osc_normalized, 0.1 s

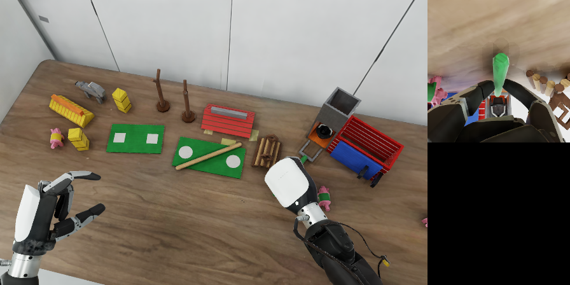R 512 -167 17, 66 -32 -68, 46 89 2, 10, tips -6 141 175, -4 170 170, -12 129 110, -34 125 105, -51 127 109. L 313 218 197, 50 -83 -25, 66 17 74, 51, tips 56 119 171, 51 192 164, 41 132 105, 62 129 97, 78 128 96. Camera 169 -42 764, 46 10 -88, 22 -98 0

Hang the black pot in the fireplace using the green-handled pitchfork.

[-0.036, -0.006, 0.050, -0.041, -0.080, 0.010, 1.00, 0.000, 0.000, 0.000, 0.000, 0.000, 0.000, 0.000, 0.000, 0.000, 0.000, 0.000, 0.000, 0.000, 0.000, 0.000, 0.000, 0.000, -0.002, 0.000, 0.000, 0.000, 0.02, 0.000, 0.000, 0.000, 0.000, 0.000, 0.000, 0.000, 0.000, 0.000, 0.000, 0.000, 0.000, 0.000, 0.000, 0.000]
